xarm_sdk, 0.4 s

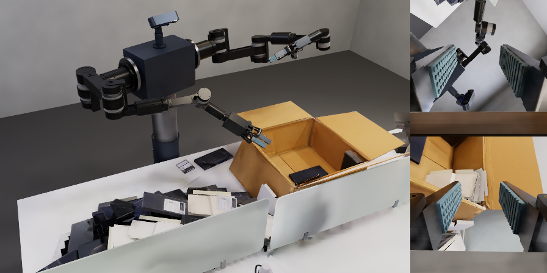R 624 104 336, 75 46 -47, 59 -16 79, 42. L 406 388 594, -11 -98 -17, 73 -19 66, 48. Camera 1503 -1044 1344, -61 55 -56, 67 75 0
right.set_servo_cartesian([624.1, 104.3, 335.7, 120.6, -23.2, 108.4])
right.set_gripper_position(427)
left.set_servo_cartesian([405.5, 388.0, 594.4, 104.2, 47.1, 4.1])
left.set_gripper_position(488)

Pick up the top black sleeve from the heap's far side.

right.set_servo_cartesian([697.6, -101.7, 177.1, 125.1, 4.5, 91.9])
right.set_gripper_position(441)
left.set_gripper_position(499)
